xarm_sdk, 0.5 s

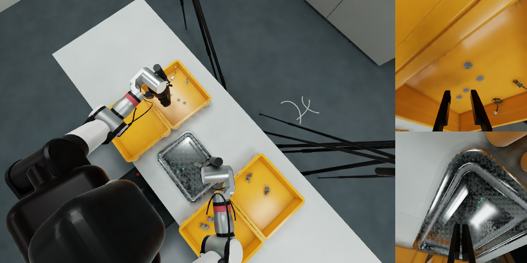R 317 -65 56, 0 0 -100, -86 -51 0, 3. L 397 379 66, -5 8 -100, 53 85 4, 32. Camera 301 -21 1019, 12 14 -98, 78 -63 0
right.set_servo_cartesian([316.8, -64.8, 55.9, -179.9, 0.0, -59.4])
right.set_gripper_position(51)
left.set_servo_cartesian([397.1, 378.6, 65.7, 177.7, -4.5, 148.2])
left.set_gripper_position(543)

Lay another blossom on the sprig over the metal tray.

right.set_servo_cartesian([316.7, -64.9, 55.9, -179.9, 0.0, -59.4])
right.set_gripper_position(0)
left.set_servo_cartesian([376.8, 411.9, 50.6, 180.2, -5.2, 150.1])
left.set_gripper_position(551)
